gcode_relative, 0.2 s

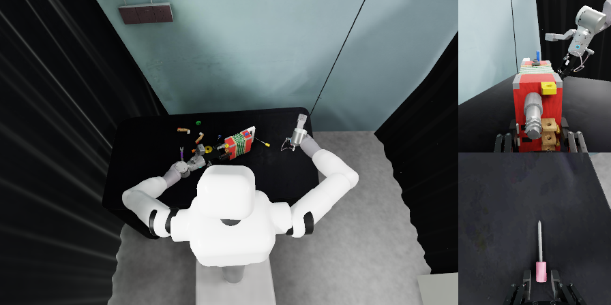R 563 -369 21, 42 -13 -90, -29 -96 0, 29. L 478 17 92, 47 -89 0, -89 -47 0, 60. Camera -193 4 1278, 48 0 -88, 0 -100 0

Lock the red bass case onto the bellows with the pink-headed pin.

T1 G91 G1 X1.8 Y-0.7 Z-4.4 A0.0 B0.0 C0.0 S28.4
T2 G91 G1 X0.0 Y0.0 Z0.0 A0.0 B0.0 C0.0 S18.8
